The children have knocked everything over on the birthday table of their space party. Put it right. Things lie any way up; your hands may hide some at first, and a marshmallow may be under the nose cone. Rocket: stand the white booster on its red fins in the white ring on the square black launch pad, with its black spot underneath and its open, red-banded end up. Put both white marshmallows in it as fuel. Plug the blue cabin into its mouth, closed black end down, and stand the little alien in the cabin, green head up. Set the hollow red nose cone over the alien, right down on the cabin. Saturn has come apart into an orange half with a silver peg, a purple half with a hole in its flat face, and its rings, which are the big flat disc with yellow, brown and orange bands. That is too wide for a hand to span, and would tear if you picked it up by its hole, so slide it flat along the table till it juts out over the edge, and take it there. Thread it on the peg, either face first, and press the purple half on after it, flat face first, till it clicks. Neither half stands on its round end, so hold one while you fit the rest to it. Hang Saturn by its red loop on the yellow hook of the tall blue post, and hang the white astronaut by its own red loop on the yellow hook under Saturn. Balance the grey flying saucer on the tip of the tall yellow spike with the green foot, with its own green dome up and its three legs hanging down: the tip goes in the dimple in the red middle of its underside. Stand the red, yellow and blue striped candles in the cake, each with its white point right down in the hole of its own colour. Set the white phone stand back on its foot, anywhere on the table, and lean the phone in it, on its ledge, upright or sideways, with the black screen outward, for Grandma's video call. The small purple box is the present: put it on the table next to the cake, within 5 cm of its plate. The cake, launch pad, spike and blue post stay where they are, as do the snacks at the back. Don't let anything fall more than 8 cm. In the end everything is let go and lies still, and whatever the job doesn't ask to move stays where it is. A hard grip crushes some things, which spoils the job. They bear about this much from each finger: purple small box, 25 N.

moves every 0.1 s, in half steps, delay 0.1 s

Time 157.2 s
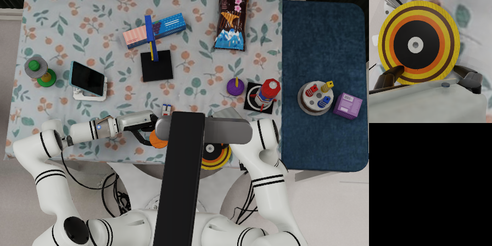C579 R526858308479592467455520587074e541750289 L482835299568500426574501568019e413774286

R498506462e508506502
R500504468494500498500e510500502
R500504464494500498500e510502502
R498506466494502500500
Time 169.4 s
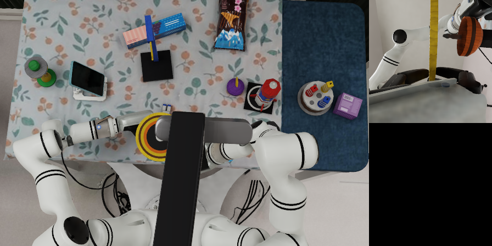C579 R488811287400491504492600505006e549707274 L482835299568500426574500568019e413774286

hold
R498502504498500494498
R498506504496500490498
R496510502495496488498
R496512500495498486498
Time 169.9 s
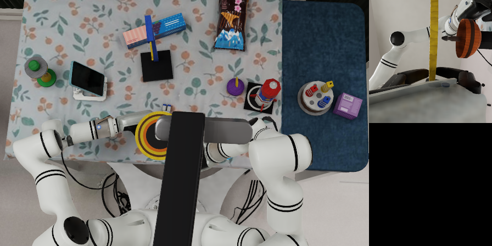C579 R487811288400495505496600502006e545707273 L482835299568500426574500568019e413774286

R496514500498498492498
R500516498
R502514500
R500512500
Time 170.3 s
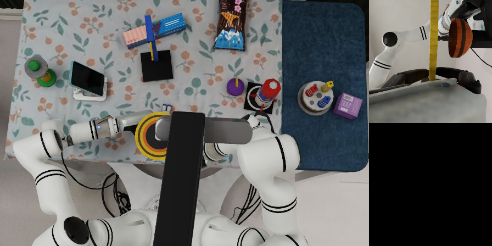C579 R487814288400500504500600501006e541707273 L482835299568500426574500568019e413774286

R498514500
R500512500
R500512498
R500516500
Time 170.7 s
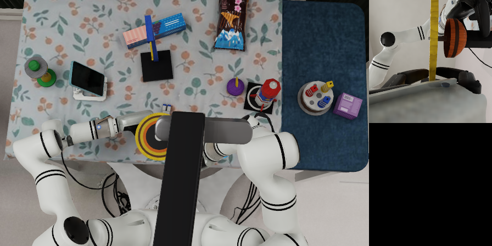C579 R487816288400500504500600501006e541709274 L482835299568500426574500568019e413774286

R500514500
R500514500
R500516498
R500512498
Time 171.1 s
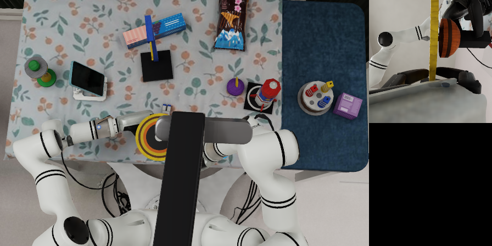C579 R487818288400500504500600501006e541711276 L482835299568500426574501568019e413774286

R500508500
R500506500
R500506500
hold
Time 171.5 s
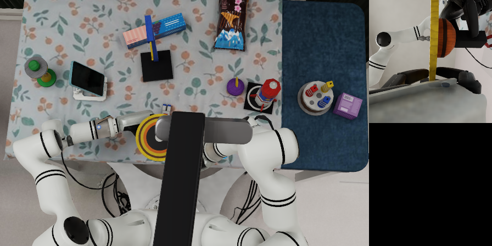C579 R487819288400500504500600501006e541712277 L482835299568500426574501568019e413774286

hold
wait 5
R500498500500500500535
R500498500500500500535
R514498499500500500522
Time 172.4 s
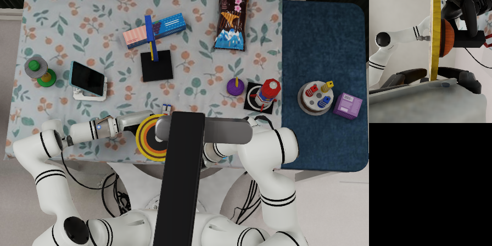C579 R487820288400500504500600500020e542712277 L482835299568500426574501568019e413774286

R526498499500500500506
R546500500
R556498497
R570488495506496502500
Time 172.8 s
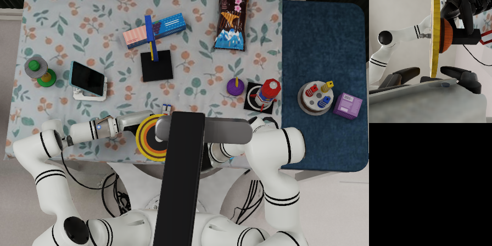C579 R493820288400500504500600501031e546711277 L482835299568500426574501568019e413774286

R574476491514490503500
R574464491524484503500
R568454489530478505500
R562450491538474504500
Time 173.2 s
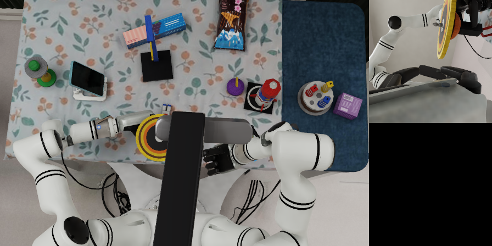C579 R507814285400498492497599514031e559707274 L482835299568500426574501568019e413774286

R556452491544470504500
R550458498546468502500
R544462502546468502500
R542466504546470498500
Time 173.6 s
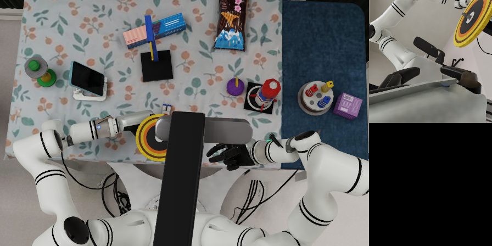C579 R518806283405502468488590542031e572701263 L482835299568500426574501568019e413774286

R540470504546470496500e537482444
R536476508548468494500
R533480512546472494500
R531484515546472492540
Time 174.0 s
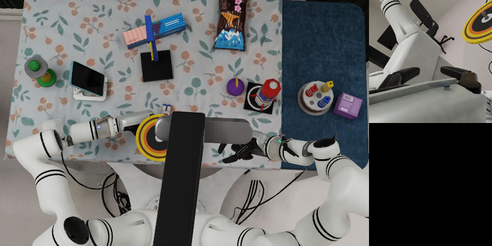C579 R526801284417520449477572566031e580698252 L482835299568500426574501568019e413774286

R531486517548472490540
R531490523547474486522
R529492529545476484506
R530498535543478484500
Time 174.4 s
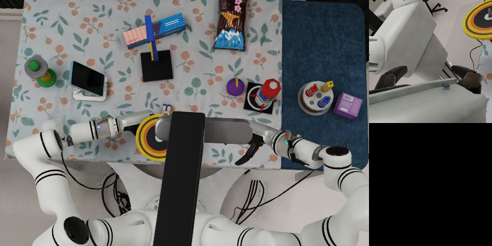C579 R532799287433547443466549580066e586698244 L482835299568500426574501568019e413774286

R528500539541480484500
R526504541537484484500
R524506539535484484500
R522510539531486485500
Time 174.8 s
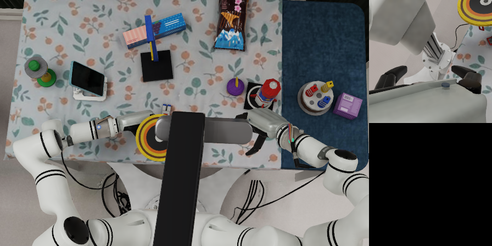C579 R538800295450572451456528586067e590699241 L482835299568500426574501568019e413774286

R518512537527488485500
R516514535525490487500
R514516535523492487500
R510520534521492487500
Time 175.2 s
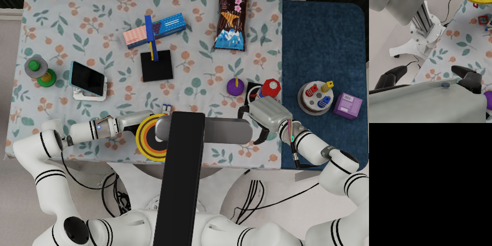C579 R543803303466587464450515585067e593703243 L482835299568500426574501568019e413774286

R505522532521492487500
R505526532522494489500
R503526532522494489500
R502536532521494485500
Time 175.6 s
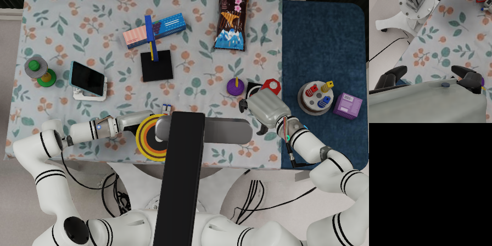C579 R546808310480596479444507583067e595708249 L482835299568500426574501568019e413774286

R496544534525492483500
R490550533525494481500
R487554529527494479500
R479556523529492477500
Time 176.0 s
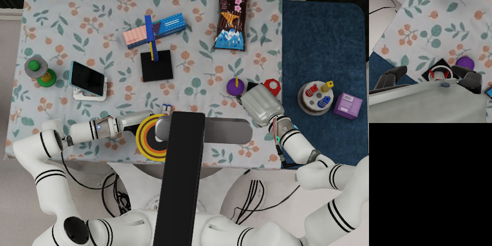C579 R546816318498600498439500579067e595717261 L482835299568500426574501568019e413774286

R475558519531492475500
R465552512533494470500
R462548506534494466500
R460542502534494466500
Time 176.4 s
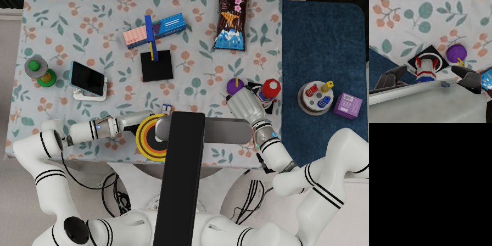C579 R541827322521595524433496574067e589738277 L482835299568500426574501568019e413774286

R464538508536496464500e435642533
R467546522536498462500e427634517
R470556533534500462500
R474568547532500462500
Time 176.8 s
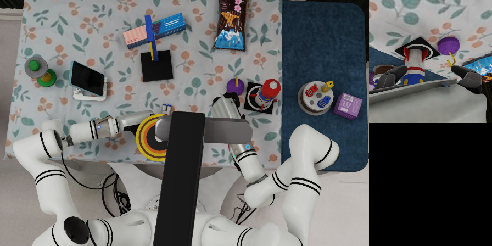C579 R536835326545576548429497571067e576765283 L482835299568500426574501568019e413774286

R477576557528500467500
R489572555521502473500
R496562546515502479500
R505540532509500488500
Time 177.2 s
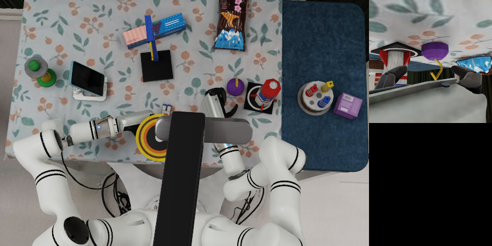C579 R533849337560554559430499571067e563782281 L482835299568500426574501568019e413774286

R507526520504500494500
R504510510
R500506500e508504496
R500502498e510502498
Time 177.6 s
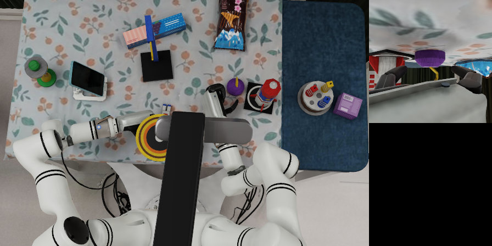C579 R534853341562549561430500571067e560787278 L482835299568500426574501568019e413774286

hold
hold
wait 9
R506506508500492500500
R515512515500486500500
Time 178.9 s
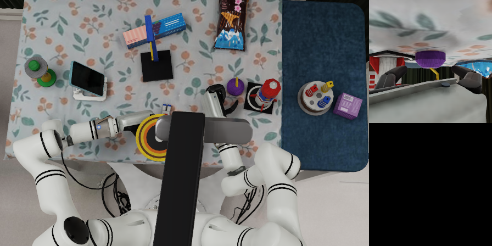C579 R533854341561550561429500571067e562787278 L482835299568500426574501568019e413774286

R523514523500486498500
R521512521500488498500
R519510517500492498500
R513508511500494500500
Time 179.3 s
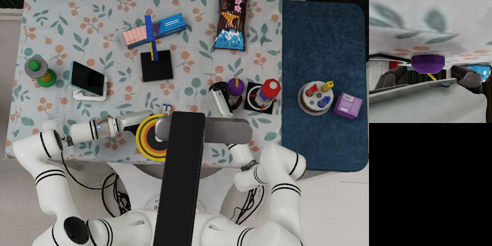C579 R537856345556551566423500564067e565786277 L482835299568500426574501568019e413774286

R508506510
R508506510
R510508510e512510489
R508508508e513510487
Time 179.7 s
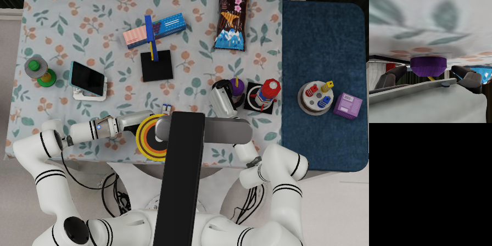C579 R539858347554551567422500563067e566786277 L482835299568500426574501568019e413774286

R504506506
R504502506
R504504506
R502504502500500500460
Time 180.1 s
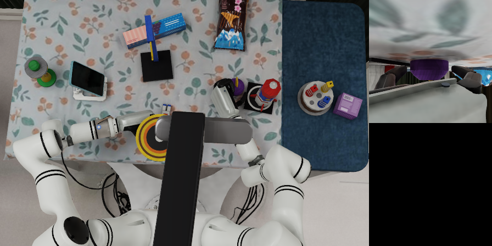C579 R541859348554550567422500563067e568787276 L482835299568500426574501568019e413774286

R500502500500500500460
R498502498500500500460
R498502498500500500460
R498502498500500500460
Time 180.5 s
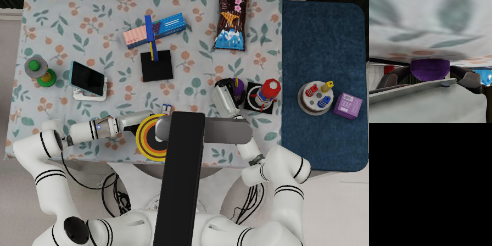C579 R541859349555550567422500563056e568787276 L482835299568500426574501568019e413774286

R498502498
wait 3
R498484500500498500490
R496466502500496500490
R486442509500486500490
R476426511502478500490
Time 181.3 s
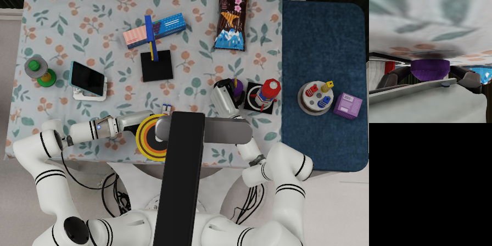C579 R540856348553551568420501561056e569783278 L482835299568500426574501568019e413774286

R460418508502466498490
R450416502500456498490
R442414493500448496490
R439416487500444496490
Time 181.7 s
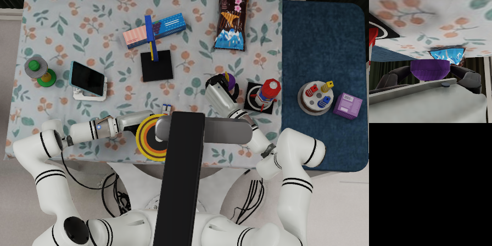C579 R529839347530552580406502534056e572765285 L482835299568500426574501568019e413774286

R435422475500442498490
R434424469504442496490
R432428457504442498490
R432430453504442500490
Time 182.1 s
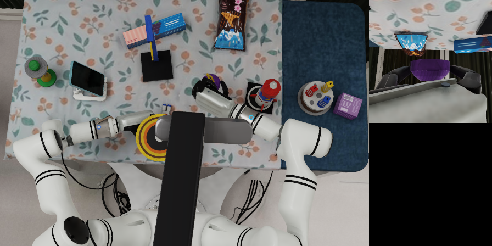C579 R517827341501553585400503499056e571752288 L482835299568500426574501568019e413774286

R431434443504442500490
R431438435504442502490
R428442425502440504490e478478503
R428446419502442504490
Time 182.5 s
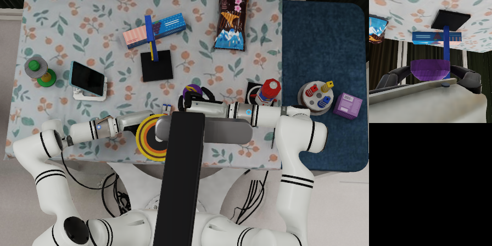C579 R503815329467553578408501460056e565745289 L482835299568500426574501568019e413774286

R430450411504444504490
R429454405502444506490
R438470407500450506490
R444482415500456506490
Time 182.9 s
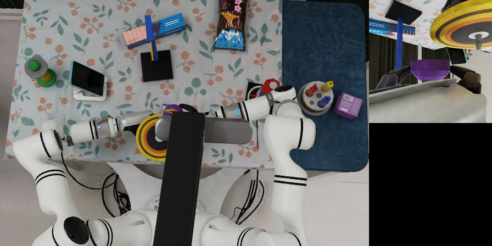C579 R488806309436551558433500426056e558744290 L482835299568500426574501568019e413774286

R459498434500468504490
R470506451500478502490
R485512473500490502490
R491512488
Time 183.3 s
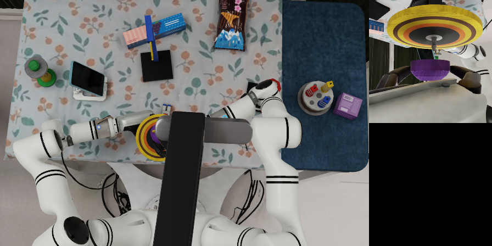C579 R482807299427550546446499416056e552746290 L482835299568500426574501568019e413774286

R498506496
hold
hold
hold
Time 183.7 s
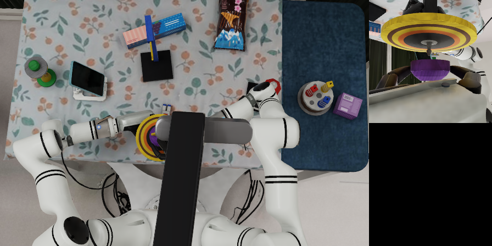C579 R482808298426549546446498416056e552748290 L482835299568500426574501568019e413774286

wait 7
R500508500
R502514502
R502520500
R500520500
